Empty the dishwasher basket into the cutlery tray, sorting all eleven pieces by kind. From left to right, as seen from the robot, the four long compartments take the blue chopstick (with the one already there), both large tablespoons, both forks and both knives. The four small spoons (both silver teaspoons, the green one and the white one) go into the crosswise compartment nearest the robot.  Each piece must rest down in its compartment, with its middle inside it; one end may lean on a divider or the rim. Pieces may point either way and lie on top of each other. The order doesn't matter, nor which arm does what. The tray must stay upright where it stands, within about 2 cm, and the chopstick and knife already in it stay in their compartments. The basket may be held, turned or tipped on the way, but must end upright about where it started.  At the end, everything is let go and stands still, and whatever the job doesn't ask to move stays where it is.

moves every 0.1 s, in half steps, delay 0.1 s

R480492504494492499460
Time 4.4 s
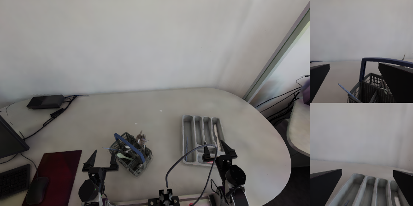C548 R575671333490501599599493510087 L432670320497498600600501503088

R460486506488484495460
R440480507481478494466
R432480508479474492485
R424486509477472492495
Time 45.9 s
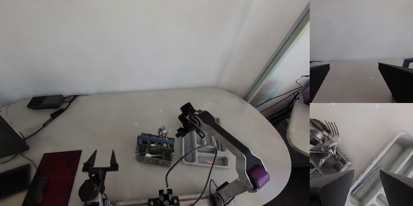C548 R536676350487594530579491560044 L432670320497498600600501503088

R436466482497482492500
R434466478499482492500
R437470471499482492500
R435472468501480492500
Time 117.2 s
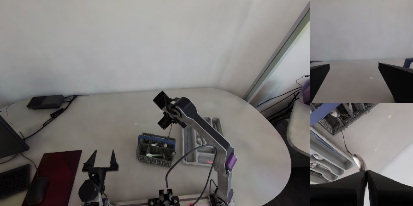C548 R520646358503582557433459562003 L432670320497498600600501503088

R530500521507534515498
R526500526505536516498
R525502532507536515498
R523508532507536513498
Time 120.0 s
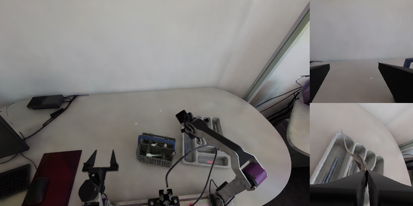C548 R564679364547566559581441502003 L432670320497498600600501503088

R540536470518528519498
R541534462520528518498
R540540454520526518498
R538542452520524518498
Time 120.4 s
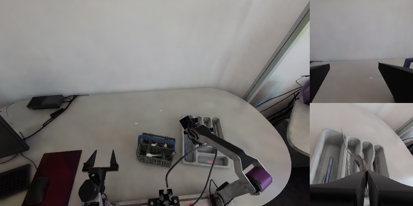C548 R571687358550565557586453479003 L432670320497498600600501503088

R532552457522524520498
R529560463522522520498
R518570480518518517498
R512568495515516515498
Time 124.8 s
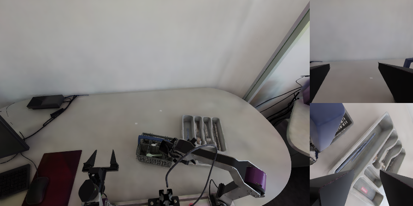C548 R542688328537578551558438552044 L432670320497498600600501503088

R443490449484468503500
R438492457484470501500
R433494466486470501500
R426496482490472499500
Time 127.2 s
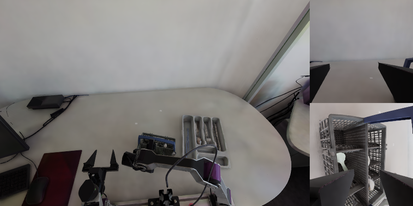C548 R493688329516573566517432571044 L432670320497498600600501503088

hold
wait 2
R501510512502498498486
R504522522502496498486
R508526521502498498491
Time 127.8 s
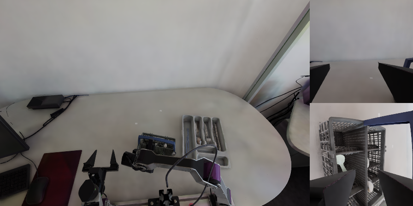C548 R492689330514573567515431571036 L432670320497498600600501503088

R512524521
R510520519
R508518517
R507516513
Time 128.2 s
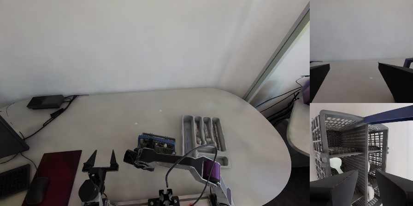C548 R493692333514572568514431571031 L432670320497498600600501503088

R507514511
R507514513
R507514513
R507512509
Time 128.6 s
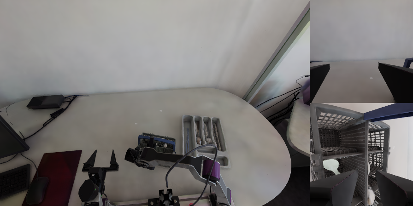C548 R494695336514572568514430570031 L432670320497498600600501503088

R505508506498500500469
R504504504498500500469
R504502504500502500483
R504506498
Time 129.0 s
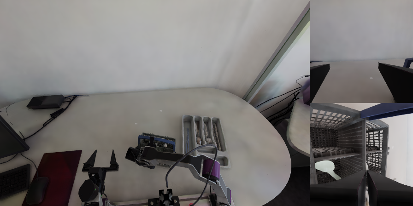C548 R494695337514571569514430570002 L432670320497498600600501503088

R502506498
R502504498
R502504498
R502504498
R502504498
R502504498
R502504498
R502504500
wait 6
R494488501498498496499
R488472501497498494499
R482446500499494494499
R474424498504490496499
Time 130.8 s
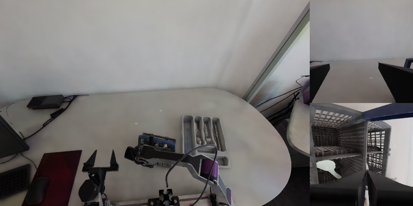C548 R494694336518573566509432573002 L432670320497498600600501503088

R469404489504484496499
R464394477499478492499
R471384470494484501499
R479378470491496511499
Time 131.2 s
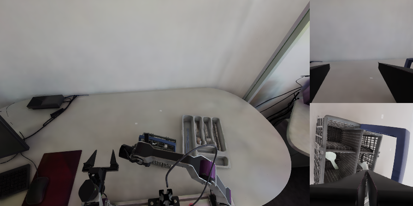C548 R490679331518576563496437578002 L432670320497498600600501503088

R484392481489490515499
R483410491489480515499
R496436500489474515499
R507448505489474517499
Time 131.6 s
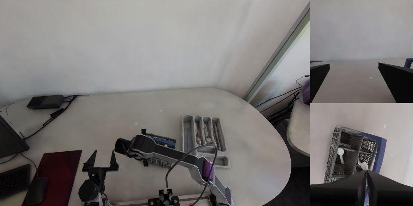C548 R488668327510583555489446584002 L432670320497498600600501503088

R512450499488480527499
R513448489489488531499
R509456491496494522499
R506466501505498514499
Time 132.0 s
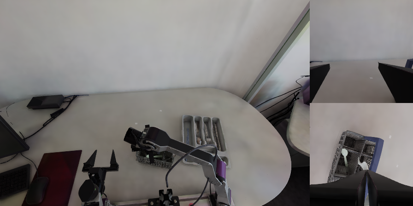C548 R491662325492590543485456589002 L432670320497498600600501503088

R499476506507500507499
R499480506507500505499
R499478508507500505499
R499478508507500505499
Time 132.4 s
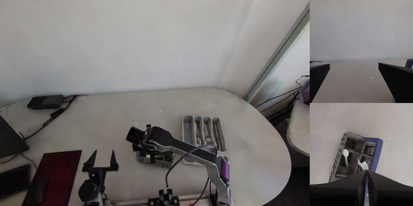C548 R491662325491590543485456588002 L432670320497498600600501503088

R499484506507500505499
R500488504504500504499
R500490502
hold
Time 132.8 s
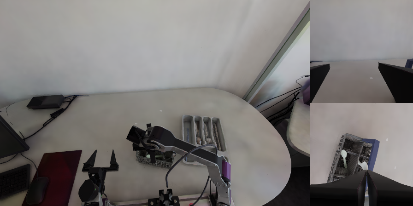C548 R490660326489589545486454588002 L432670320497498600600501503088

hold
hold
hold
R527498492494500499499
R555494483486500497499
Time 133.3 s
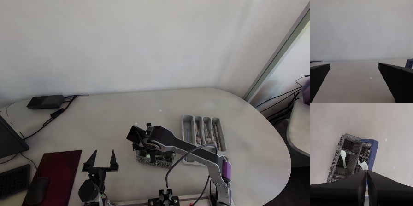C548 R491660326489589545486454588002 L432670320497498600600501503088

R574486479484502495499
R578480479486504497499
R576482477488504495499
R576484479487504493499
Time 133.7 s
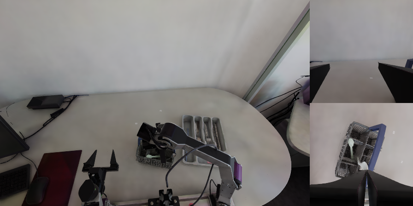C548 R503657322492592537486462591002 L432670320497498600600501503088

R577486481489504493499
R577486483493504493499
R579490485495504490499
R579496489497504488499
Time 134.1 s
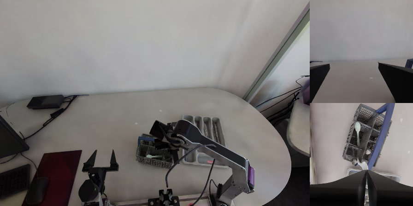C548 R517655319498595532486468594002 L432670320497498600600501503088

R578510497497506484499
R577522503498506480499
R571534512496506476499
R568540514494506474499
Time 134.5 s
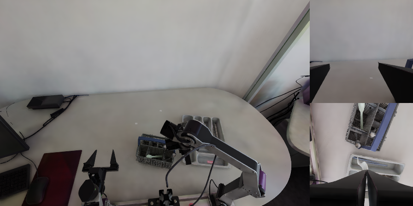C548 R533658320511595530485472595002 L432670320497498600600501503088

R568544516492508473499
R568544516492506473499
R568544514490504475499
R565544512490504477499
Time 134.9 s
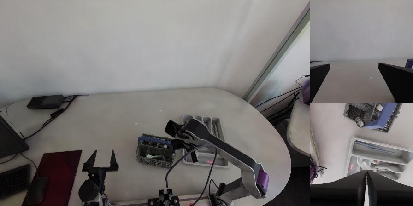C548 R546666323529592524483480596002 L432670320497498600600501503088

R565544510492504479499
R563544510494502480499
R565544506494502480499
R565544504494504480499
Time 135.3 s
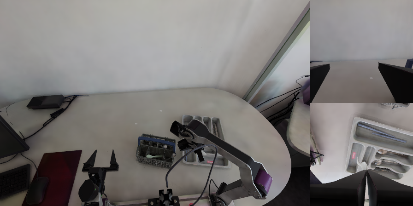C548 R556672325541589521481486597002 L432670320497498600600501503088

R566546502492504481499
R564546500492502479499
R564548496494502478499
R562550493494504478499
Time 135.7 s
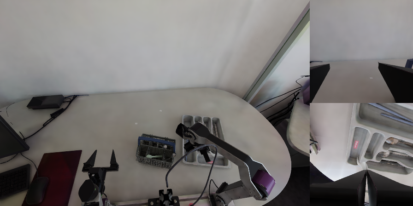C548 R569680326554583517480493598002 L432670320497498600600501503088

R559554491494504478499
R555556489494502480499
R545562490495502484499
R535566491495502488499
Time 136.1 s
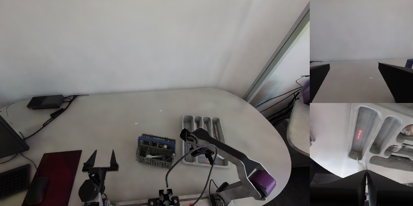C548 R579690325564575514481498598002 L432670320497498600600501503088

R511564493492502497499
R492560495488502503499
R476558498485502507499
R470558501483502510499
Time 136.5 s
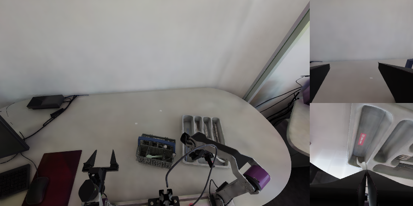C548 R581701324566575510481503598002 L432670320497498600600501503088

R478540500487502507499
R480538502489504509499
R482538500491506509499
R482542500491508509499
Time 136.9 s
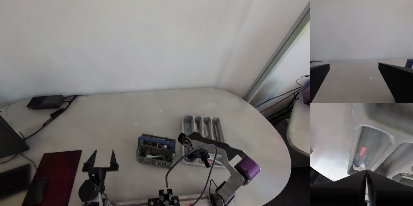C548 R577708325563578504481510598001 L432670320497498600600501503088

R486536497491506509499
R490530495491506509499
R491526493493506507499
R493524493492506505499
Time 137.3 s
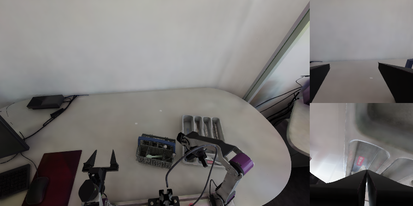C548 R575713326560580499483514598001 L432670320497498600600501503088

R493524493492506505499
R493524493493508507499
R495522494493506507499
R495516494494506505514
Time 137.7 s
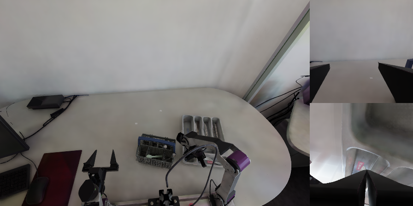C548 R574716326558581496485516597001 L432670320497498600600501503088

R497510492496504502513
R500504496498502502510
hold
hold
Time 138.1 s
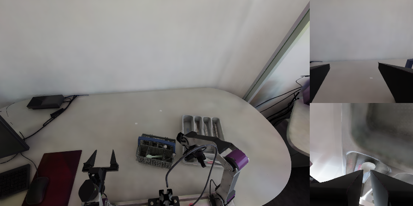C548 R574717325558582494485518597013 L432670320497498600600501503088

R500504498
hold
hold
hold
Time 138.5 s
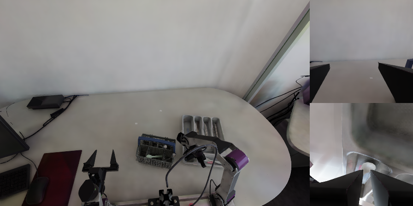C548 R574717325557582493486518597014 L432670320497498600600501503088

R488478501500506502500
R476454504501512506500
R469452509501522512500
R465460511501528516500
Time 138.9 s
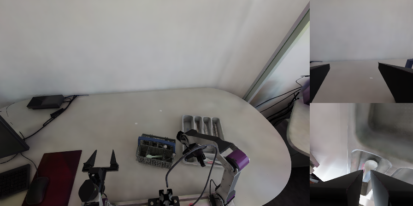C548 R572713324554583488492519598014 L432670320497498600600501503088

R469472509499532516500
R471478509499534516500
R471484509497534516500
R470488507497534516500
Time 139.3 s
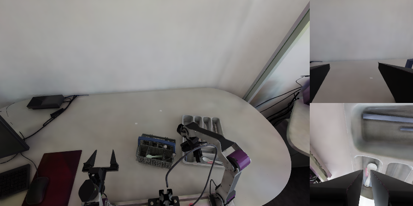C548 R564708325538590477514519597014 L432670320497498600600501503088

R470490507497536516531
R470490505497536516531
R472490506497534516519
R472488504497534516500
